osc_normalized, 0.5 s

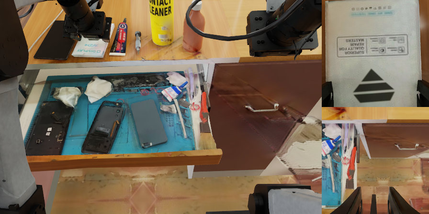R 274 -225 249, 53 0 -85, 0 -100 0, 28. L 516 164 118, 44 0 -90, -10 -99 -4, 81. Camera -92 -30 545, 62 0 -79, -3 -100 -2

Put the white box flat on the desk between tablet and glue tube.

[0.000, 0.000, 0.000, 0.000, 0.000, 0.000, 0.42, 0.002, 0.000, -0.005, -0.005, -0.005, -0.003, 0.18]
